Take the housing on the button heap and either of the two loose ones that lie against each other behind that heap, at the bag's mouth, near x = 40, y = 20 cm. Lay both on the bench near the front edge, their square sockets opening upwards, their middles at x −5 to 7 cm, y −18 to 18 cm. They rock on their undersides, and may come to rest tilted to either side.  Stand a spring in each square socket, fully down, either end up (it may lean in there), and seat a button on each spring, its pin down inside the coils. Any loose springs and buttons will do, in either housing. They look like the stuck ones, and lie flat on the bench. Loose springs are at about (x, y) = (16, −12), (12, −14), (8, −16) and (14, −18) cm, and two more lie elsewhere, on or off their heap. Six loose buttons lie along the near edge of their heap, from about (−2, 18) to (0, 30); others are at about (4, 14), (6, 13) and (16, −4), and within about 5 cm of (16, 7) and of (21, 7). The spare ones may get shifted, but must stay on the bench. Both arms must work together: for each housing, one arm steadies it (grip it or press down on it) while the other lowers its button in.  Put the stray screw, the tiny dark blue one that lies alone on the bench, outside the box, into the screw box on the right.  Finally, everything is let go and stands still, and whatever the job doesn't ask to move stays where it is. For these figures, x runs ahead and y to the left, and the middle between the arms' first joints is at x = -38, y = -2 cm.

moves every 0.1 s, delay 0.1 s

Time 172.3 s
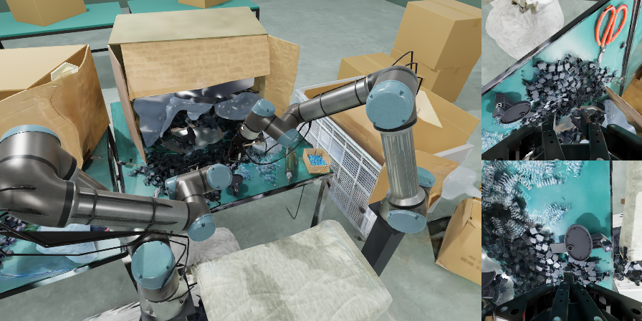C542 R490724493455589507512513402001 L467716463474567570411455509043

R499492500 L500500500497507507500
R499492500502501498500 L500500500497507507500
R499492500 L500500500497506506500
R499492500 L500500500498506506500
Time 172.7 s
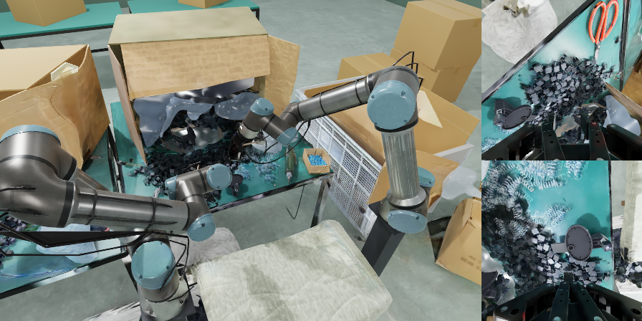C542 R490723493457590508511514402001 L467716463474567570415450516043

R500492500502501498500 L500500501498506506500
R500492500 L501500501498506506500
R500492500 L501500501498506506500
R500492500502501498500 L500500500498506506500
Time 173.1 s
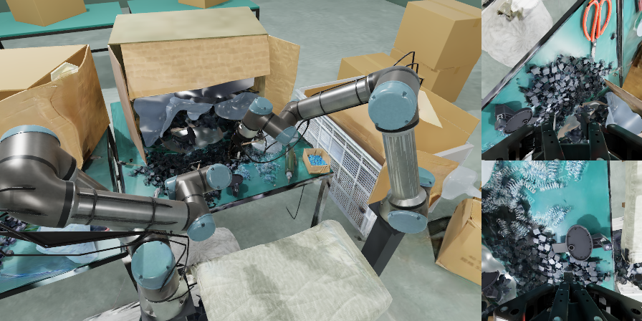C542 R490722493458590510511515402001 L467716463474567570418446521043

R499493500 L500500500498506507500
R499493500 L500500500498505505500
R499494500 L500500500492519520500
R499495499 L501500500486533534500
